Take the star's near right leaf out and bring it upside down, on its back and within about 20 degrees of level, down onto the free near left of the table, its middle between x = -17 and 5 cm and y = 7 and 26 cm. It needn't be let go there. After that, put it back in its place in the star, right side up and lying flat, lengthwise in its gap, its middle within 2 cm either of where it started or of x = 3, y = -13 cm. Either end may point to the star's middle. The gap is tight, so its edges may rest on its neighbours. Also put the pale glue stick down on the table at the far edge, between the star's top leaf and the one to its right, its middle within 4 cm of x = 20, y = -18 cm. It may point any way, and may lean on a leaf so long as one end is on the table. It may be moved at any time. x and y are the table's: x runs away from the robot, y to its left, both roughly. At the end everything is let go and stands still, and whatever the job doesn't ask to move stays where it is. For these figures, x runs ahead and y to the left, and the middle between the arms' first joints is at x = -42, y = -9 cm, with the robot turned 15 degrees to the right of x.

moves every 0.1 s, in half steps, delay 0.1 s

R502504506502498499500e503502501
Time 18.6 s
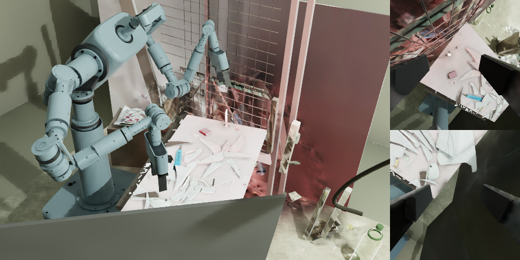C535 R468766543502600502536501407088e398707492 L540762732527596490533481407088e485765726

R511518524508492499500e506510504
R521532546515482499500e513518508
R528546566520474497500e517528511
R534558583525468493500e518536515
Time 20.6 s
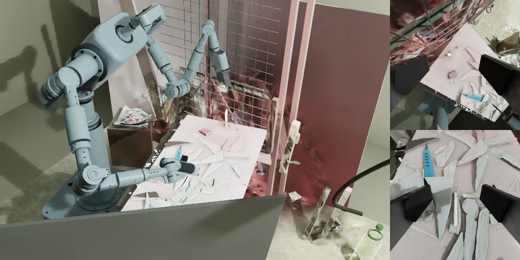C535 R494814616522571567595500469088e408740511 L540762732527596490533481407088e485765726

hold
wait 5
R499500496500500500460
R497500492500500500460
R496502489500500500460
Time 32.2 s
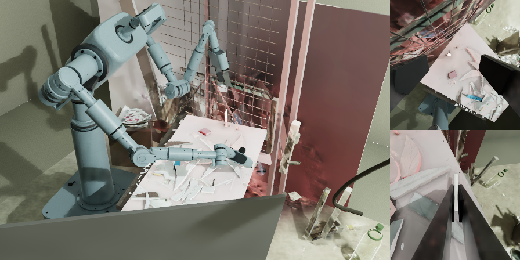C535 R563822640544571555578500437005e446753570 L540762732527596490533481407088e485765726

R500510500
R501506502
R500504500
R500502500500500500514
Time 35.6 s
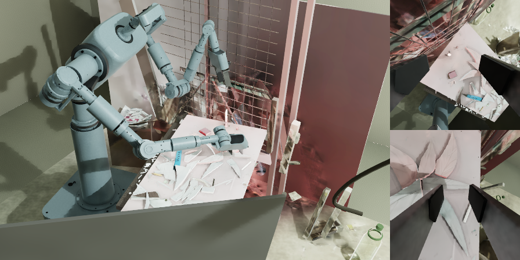C535 R552814653530579554595473486044e451746568 L540762732527596490533481407088e485765726

R450498533471438479500e522472507
R447500525469436479500e522472509
R447502519469434479500e522470509
R447504513469432479500e522468507
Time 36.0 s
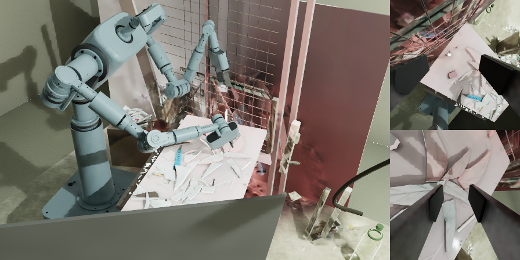C535 R541814660518587547583461540044e456740570 L540762732527596490533481407088e485765726

R448506504470432481500e520468508
R452506496470432483500e520468510
R455506488471434485500e520468508
R458506483473436489500e518468508
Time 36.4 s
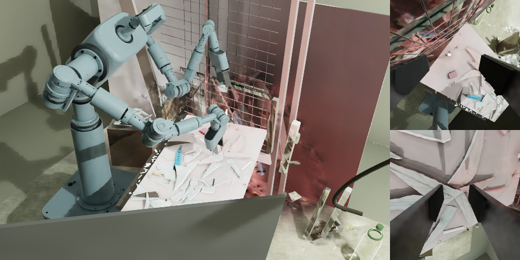C535 R529815660509594532544467583044e460733572 L540762732527596490533481407088e485765726

R462506478473440491500e516470509
R469504473475444490500e515472507
R473502472476448494500e513472506
R476502470477452495500e512474509
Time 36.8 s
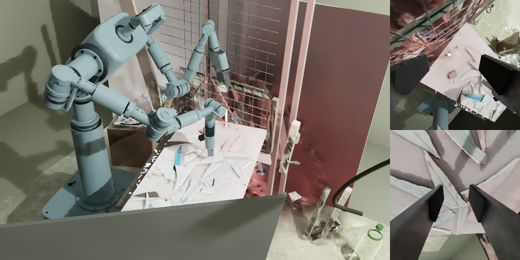C535 R522816656505598518504482598044e463728573 L540762732527596490533481407088e485765726

R482502473480458497500e511478507
R485500476485466499500e508482505
R489500481489472500500e507486502
R494500483491480499500e505488502
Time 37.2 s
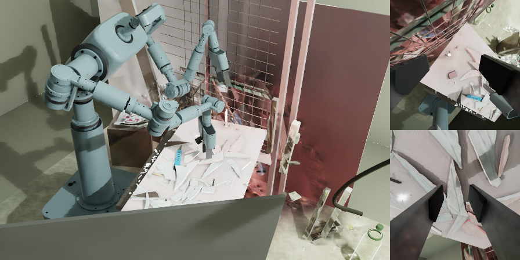C535 R517817649503600503469498595044e466723575 L540762732527596490533481407088e485765726

R497500491493490498500e503494503
Re501498502
hold
hold
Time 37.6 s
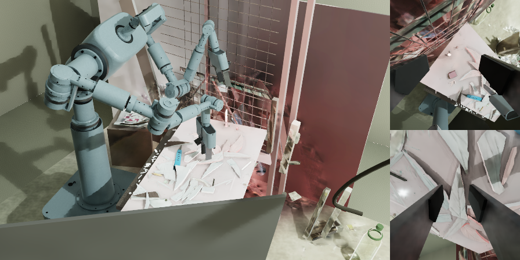C535 R516817648504600500463502593044e466722575 L540762732527596490533481407088e485765726

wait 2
R498504501
R498510501
R496516501501500502495
R492522503501500502495
R494522502
R496520501
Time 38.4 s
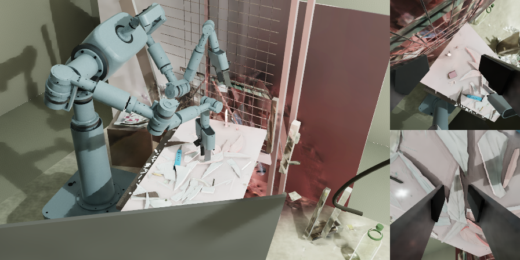C535 R515819648503600500462501593040e466723575 L540762732527596490533481407088e485765726

R498520501
R497518499
R497516499
R500516500
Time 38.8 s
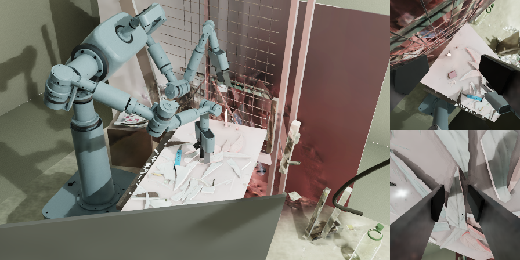C535 R514824648503600500462501593040e465725576 L540762732527596490533481407088e485765726

R500512500
R500510500
R500506500500500500495
R498500501500500500495
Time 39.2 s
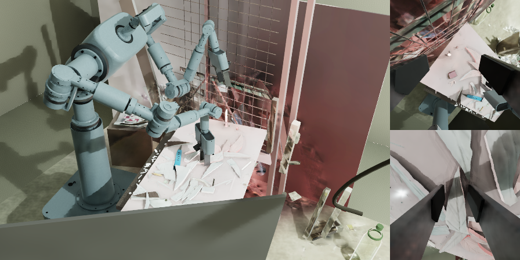C535 R515826648503600500462501593040e465726577 L540762732527596490533481407088e485765726

R500500500500500500493
R500500500500500500493
R500500500500500500493
R500500500500500500493
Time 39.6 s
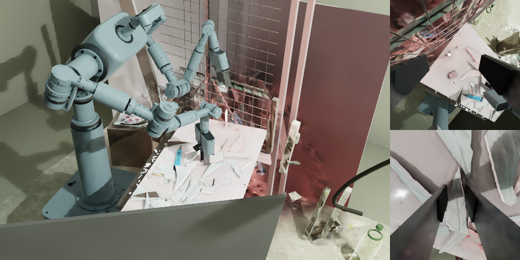C535 R515826648503600500462501593029e465726577 L540762732527596490533481407088e485765726

R500500500500500500493
R500500500500500500493
R500500500500500500493
R500500500500500500495
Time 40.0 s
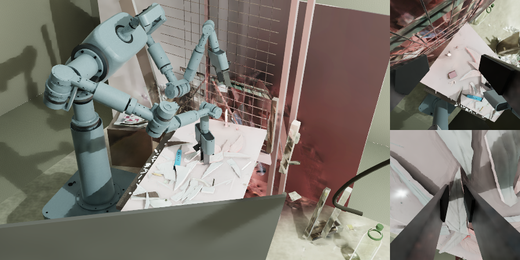C535 R515826648503600500462501593025e465726577 L540762732527596490533481407088e485765726

R500500500500500500506
R500494500
R500490500
R502484499
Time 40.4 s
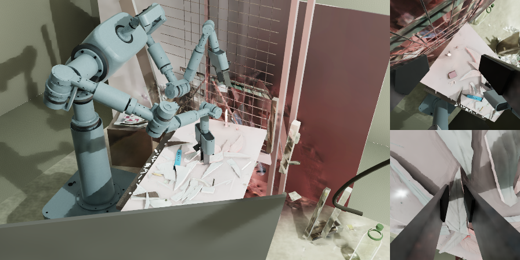C535 R515826648503600500462501593025e465726577 L540762732527596490533481407088e485765726

R500478500
R500478500
R502476499
R502476499
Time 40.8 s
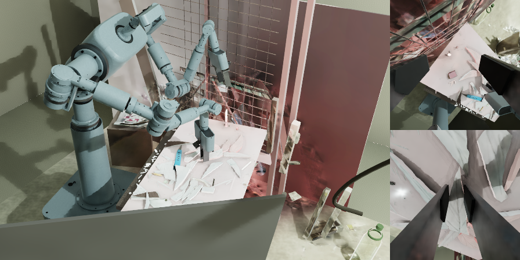C535 R514822649503600500461501592025e465724576 L540762732527596490533481407088e485765726

R500478500
R500482500
R502486499
R502494499
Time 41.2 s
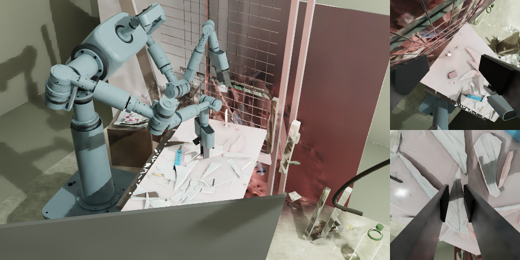C535 R514817649503600500461501592025e466722575 L540762732527596490533481407088e485765726

hold
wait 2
R492500507503502503500e497504499
R474498528514508514500e494516500
R453490553525516527500e485532501
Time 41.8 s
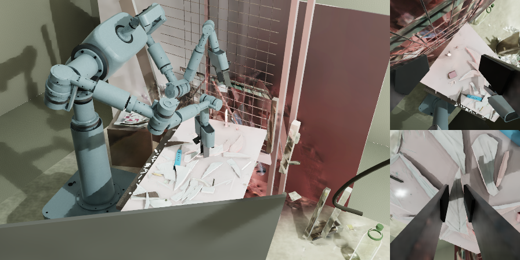C535 R513816651501600503463498593025e466723575 L540762732527596490533481407088e485765726

R437476578538522540500e480546503
R431458593550526550500e473556501
R440432598560530555500e467562501
R459404591567532557500e463566503
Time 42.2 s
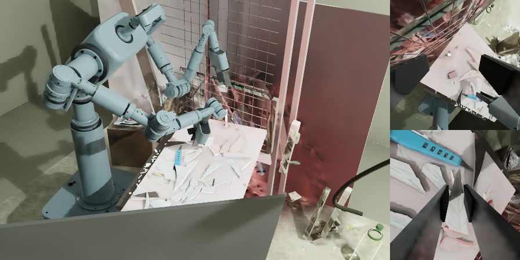C535 R501810666476592530481465592025e462731576 L540762732527596490533481407088e485765726

R485384571572534557500e457568505
R517370543577536555500e454566508
R544368505580536550500e451564507
R564380466575538543500e453558504
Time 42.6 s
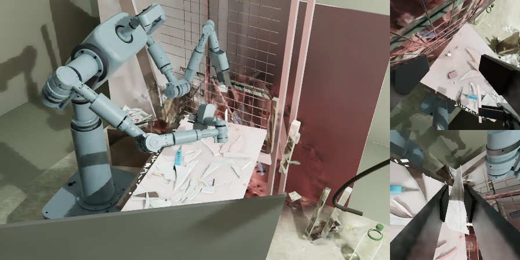C535 R497785682458546579527423558025e453745576 L540762732527596490533481407088e485765726

R574400435570538536500e454552502
R573426414561536529500e458544502
R562450412550532520500e462536501
R545470424536526512500e470528500
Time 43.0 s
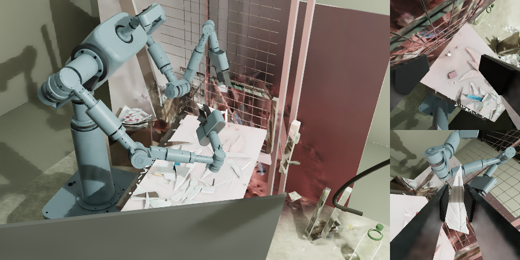C535 R514760667482482597560420496025e444756577 L540762732527596490533481407088e485765726

R525486453520514508500e483516500
R508498482508504504500e494506500
hold
hold
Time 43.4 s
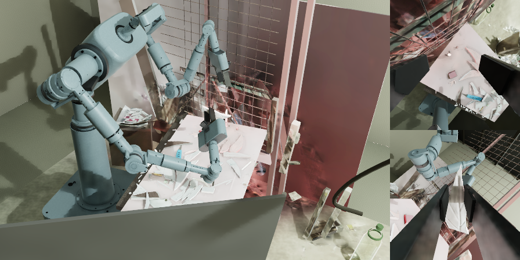C535 R518758658492468595563425480025e440760577 L540762732527596490533481407088e485765726

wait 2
L503502497e498502501
L510510486495502498500e491508503
L516518473490506495500e479514507
L519526459485508495500e471520513
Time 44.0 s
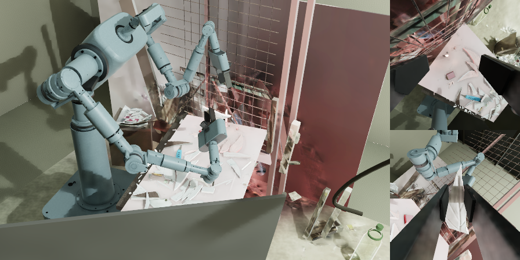C535 R518758658492468595563425480025e440760577 L542763729529595487531478408088e483767726

L519532442479508495500e461524516
L514536427473508497500e454528519
L505534413468508499500e446530522
L493530405462506501500e440530524
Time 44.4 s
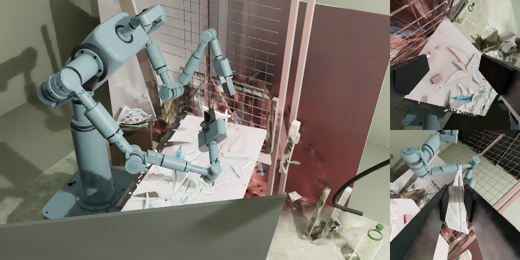C535 R518758658492468595563425480025e440760577 L547769714532589467524459412088e475772730

L482524398457506505500e437528525
L471516396453504511500e437526525
L462504401450500514500e435522526
L457492409451500518500e435520526
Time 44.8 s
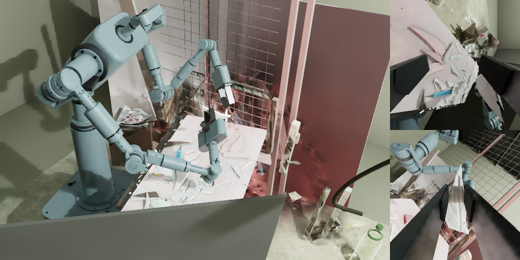C535 R518758658492468595563425480025e440760577 L543772691527573437524432431088e462777735

L454486421452500521500e440516524
L457478435456496520500e444512520
L461474450463496520500e449508518
L467476463469498520500e463506515
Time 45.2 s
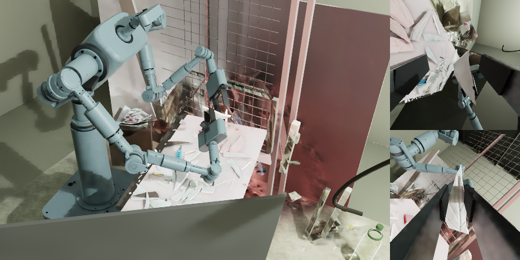C535 R518758658492468595563425480025e440760577 L534767674519550415536416459088e450781740

L479482478476498515500e472504512
L487490488486498509500e483502506
L494498496e494500502
hold
